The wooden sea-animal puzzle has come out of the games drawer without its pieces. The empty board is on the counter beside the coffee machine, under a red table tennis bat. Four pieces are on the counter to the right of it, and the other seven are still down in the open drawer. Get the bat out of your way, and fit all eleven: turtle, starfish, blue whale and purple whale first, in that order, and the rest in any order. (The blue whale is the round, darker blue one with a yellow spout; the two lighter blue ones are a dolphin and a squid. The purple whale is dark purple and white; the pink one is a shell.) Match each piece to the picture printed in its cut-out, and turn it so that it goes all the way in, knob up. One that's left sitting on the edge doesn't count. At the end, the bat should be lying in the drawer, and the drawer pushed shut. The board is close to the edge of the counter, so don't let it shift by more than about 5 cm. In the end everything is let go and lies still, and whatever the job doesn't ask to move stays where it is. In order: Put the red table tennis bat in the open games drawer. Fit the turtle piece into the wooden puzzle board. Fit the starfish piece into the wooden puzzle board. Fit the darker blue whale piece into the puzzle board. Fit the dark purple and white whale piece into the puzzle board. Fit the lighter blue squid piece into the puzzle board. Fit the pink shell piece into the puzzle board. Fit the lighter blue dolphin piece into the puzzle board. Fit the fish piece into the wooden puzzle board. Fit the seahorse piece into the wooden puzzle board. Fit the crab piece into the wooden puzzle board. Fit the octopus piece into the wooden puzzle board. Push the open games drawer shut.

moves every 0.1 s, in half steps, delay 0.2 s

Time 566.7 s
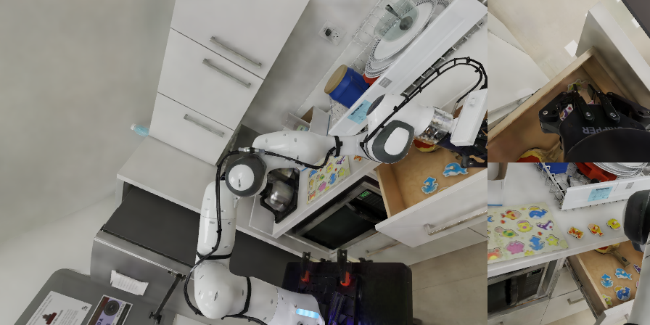C509 R539671387512595472408500460031e441535413

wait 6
R496464499
R496430499
R496392499
R487362499
R477362500
R468374499499498508500
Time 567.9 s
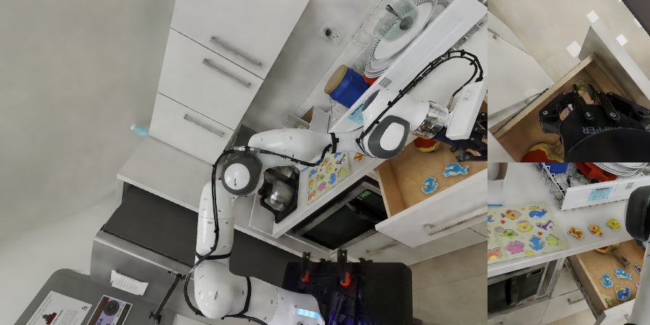C509 R542661388515595472408503461031e439530413

R463414496498498510500
R462452494496496509500
R465478491496496509500
R469492490495494509500
R474492490495494507500
